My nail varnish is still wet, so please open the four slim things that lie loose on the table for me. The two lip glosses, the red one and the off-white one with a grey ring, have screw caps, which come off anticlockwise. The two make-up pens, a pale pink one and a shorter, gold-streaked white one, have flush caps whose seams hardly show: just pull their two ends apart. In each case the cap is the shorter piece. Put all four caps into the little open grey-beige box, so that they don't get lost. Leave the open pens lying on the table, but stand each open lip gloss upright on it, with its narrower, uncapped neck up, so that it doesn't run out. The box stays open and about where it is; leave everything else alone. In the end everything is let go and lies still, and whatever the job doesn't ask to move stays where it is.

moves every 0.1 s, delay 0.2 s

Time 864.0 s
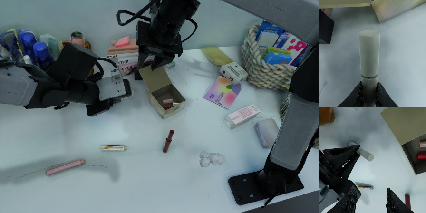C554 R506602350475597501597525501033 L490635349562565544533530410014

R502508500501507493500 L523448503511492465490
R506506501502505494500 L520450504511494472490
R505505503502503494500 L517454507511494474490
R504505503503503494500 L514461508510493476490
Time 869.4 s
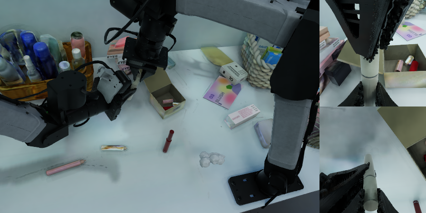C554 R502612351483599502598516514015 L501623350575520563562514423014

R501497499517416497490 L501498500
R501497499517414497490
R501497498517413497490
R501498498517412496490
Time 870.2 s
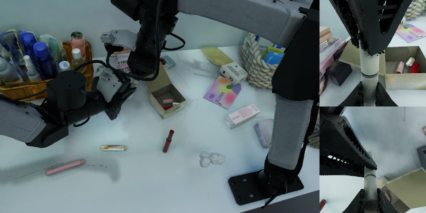C554 R502611352482598504508497600015 L500623351575519564563513423014

R505481497501492499490
R506471497500494500490
R508461497500496500490
R509457497500497499490 L501504499
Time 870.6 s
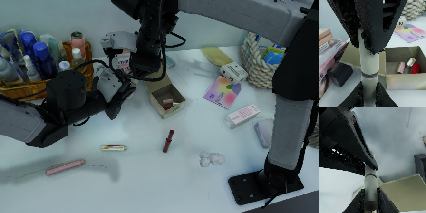C554 R503608351482598504501496600014 L501621351575518564562515423014

R511470496498497501490 L500507499498501498490
R511486497496497502490 L499509498497500495490
R524511497490496503490 L498515499496500490490
R532520498487496507490 L496523499494500487490
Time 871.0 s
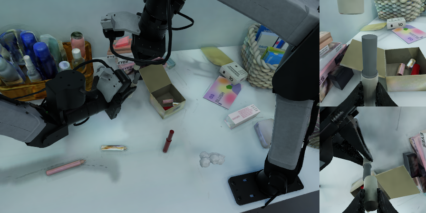C554 R505600352481598505499495600014 L501621351576516563562516423014

R524512500491496508490 L495523498494500488490
R515511503492495513490 L494517498494499488490
R507513504492493518490 L494514499495499489490
R511518500491493518490 L494517499494499491490
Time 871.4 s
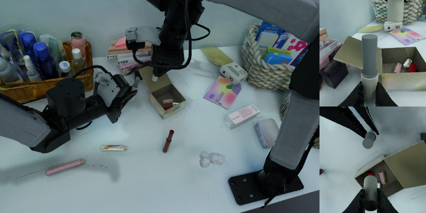C554 R515608352480598495501505600014 L502624350577511562562510422014

R510516503491494517490 L494521499493499493490
R503510503494494517490 L493521500493499495490
R498505501495493517490 L493520500494499496490
R498503500496494515490 L493520500494499497490
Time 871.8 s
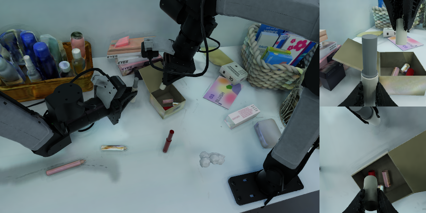C554 R523618353470594484498516599014 L502625350578505562562505422014

R498500500496495513490 L492520501494499497490
R497497499497495512490 L492519501493498497490
R497496498497496511490 L492519501493498498490
R498497497497496510490 L492519501493498499490
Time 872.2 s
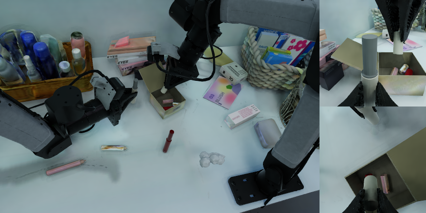C554 R524622354464591481494518598014 L502626349579504562562504421014

R498497497497497509490 L492521501493498499490
R498497498496497509490 L492522501493498499490
R498497498496497508490 L493520501494498500490
R498496498497497507490 L493515502495498500490
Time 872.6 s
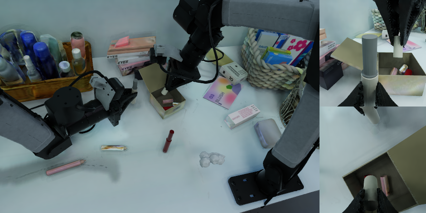C554 R525623354461590479493519598014 L502627349579504562562503421014

R497497496497498506490 L493512502496498499490
R497496495497498505490 L493512502496498499490
R497495496497498505490 L493512502496498500490
R496494497497498505490 L494512502496498500490
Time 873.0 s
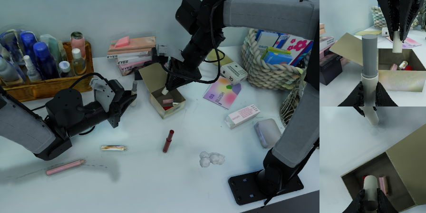C554 R525624354459589479492519598014 L501629349578504562562501421014

R496494496497498505490 L496507502
R497495497497499504490 L498504501
R498496498498499503490
R499497498
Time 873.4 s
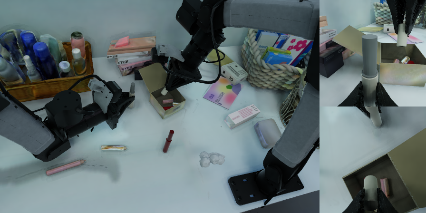C554 R524623354457587477490520597014 L500631349578506562562499422014

R500498499
hold
hold
hold
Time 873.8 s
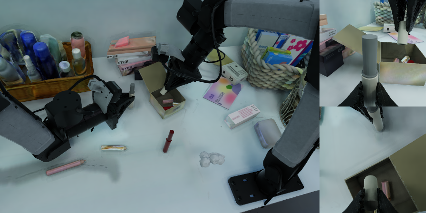C554 R524623353455586476489521597014 L500631349578506562562499422014

R502506499 L500504501
R502513499 L500509501
R502519499 L500508501500500501527
R502525499 L500504501501500500527
R501526501 L500503501500500501521
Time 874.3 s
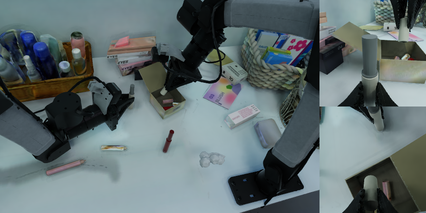C554 R524624353455586475489522597014 L500632349578505562562499422018

R499525503 L501502502
R498524504 L498497500500500501506
R498523504 L496494497500500501506
R499520503500500499514 L488487491500500501506
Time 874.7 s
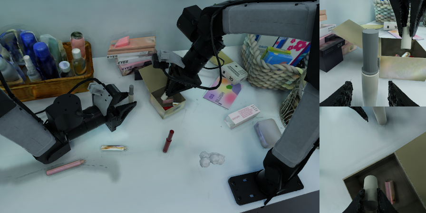C554 R525628352455586476489521597014 L500633349578506562562499422041

R499517502500500499511 L483477486
R500515501500500499509 L479458483503500498500
R500514501 L479443483505501496500
R500514500 L483446486506501496500
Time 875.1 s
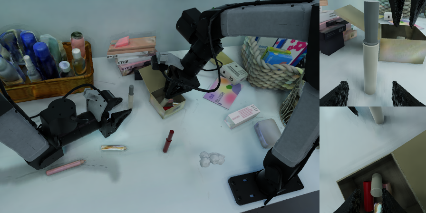C554 R524629353455586477489521597025 L493634344577512563563498423047

R501508501 L484447486505501496500
R502501501 L485451483504502498500
R503495501 L487455483503502498500
R505480502500501499506 L492461486502503499500
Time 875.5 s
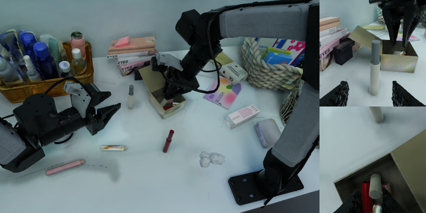C554 R524631353455586476489521597025 L487623340576508564565498424047

R507466503500501499506 L495472489
R506463503 L497484490499503502500
R508459499501500500514 L499490492498503502500
R511461493500499500514 L501493494499503502500
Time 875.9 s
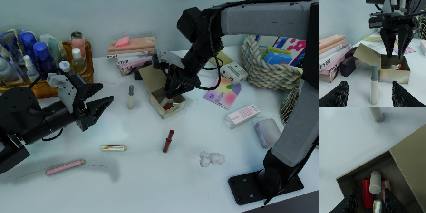C554 R525627354455586476490522597030 L484613338576504565565499424047

R512461492501499500508 L501494495499503501500
R510463493 L501492495500503501500
R508467493 L501491495500503501500
R506473494 L502491494500503501500
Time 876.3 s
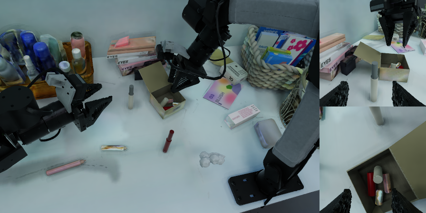C554 R528619353455586476490522597044 L484613337576506565565499424047

R506476494 L501491495
R506477495 L501495497
R507476495 L501501498
R506474496 L501503499
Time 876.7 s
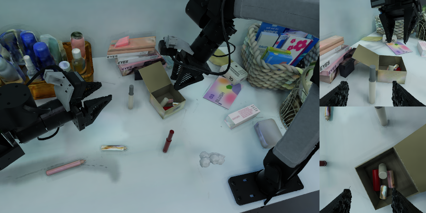C554 R529616352456586474489523597044 L484611336578506563563499422047

R506474495
R505476496
R504479496
R504482497
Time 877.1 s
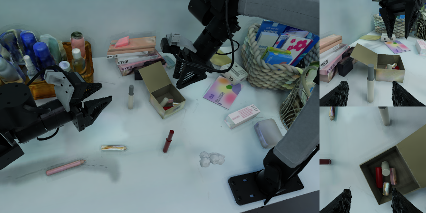C554 R529614351456586475489523597044 L484611336578507563563499422047

R503484498
R503484498
R503484498
R502485499
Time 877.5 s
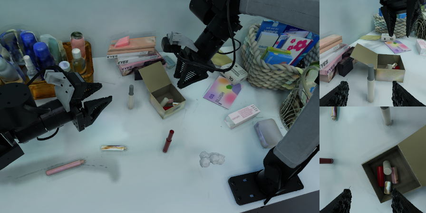C554 R530613351456586474489523597044 L484611336578507563563499422047

R501491499
R501498500
R501502500
R501503500
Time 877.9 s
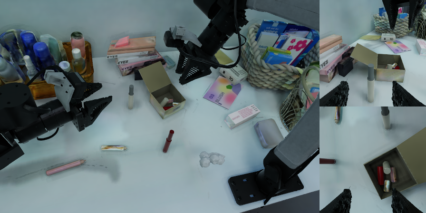C554 R530608351455586477489521597044 L484611336578507563563499422047

R500503501
R500503501
R500503501
R500503501
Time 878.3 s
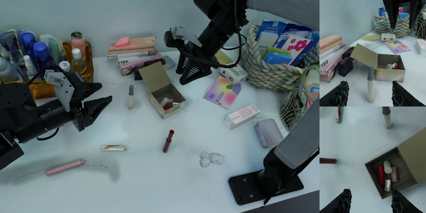C554 R530608351455586476489521597044 L484611336578507563563499422047

R500502501
R500502501
R500502501
R500502501
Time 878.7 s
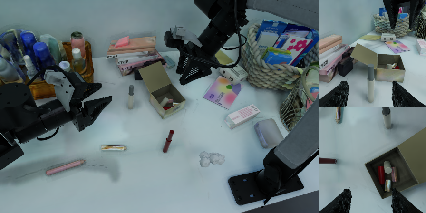C554 R530608351455586476489521597044 L484611336578507563563499422047

R500502501
R500502501
R500502501
R500502501
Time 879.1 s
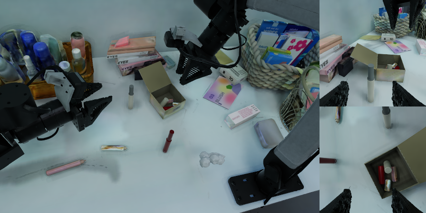C554 R530608351455586477489521597044 L484611336578507563563499422047

hold
hold
hold
hold
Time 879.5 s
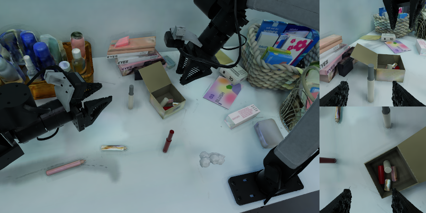C554 R530608351455586477489521597044 L484611336578507563563499422047

done
